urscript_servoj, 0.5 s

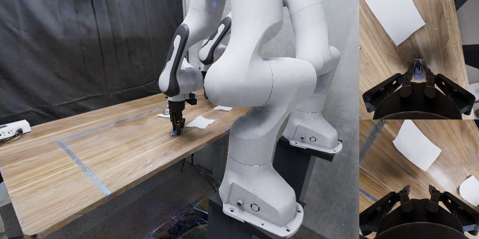R joints -3 25 -4 -121 6 144 80, 572 -311 78, -1 4 -100, -69 72 4, 56. L joints -37 21 14 -142 -15 162 57, 437 84 23, 0 0 -100, -93 37 0, 33. Camera -213 734 466, 64 -66 -39, -72 -70 0
servoj([-0.0503, 0.4305, -0.0639, -2.1076, 0.1055, 2.5162, 1.4013]) # right
rq_move(88) # right
servoj([-0.6467, 0.3625, 0.2365, -2.4773, -0.2640, 2.8219, 0.9948]) # left
rq_move(155) # left

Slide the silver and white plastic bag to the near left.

servoj([-0.0595, 0.5389, 0.0096, -1.9332, 0.0274, 2.4483, 1.1392]) # right
rq_move(87) # right
servoj([-0.6477, 0.3645, 0.2373, -2.4736, -0.2658, 2.8210, 0.9959]) # left
rq_move(254) # left
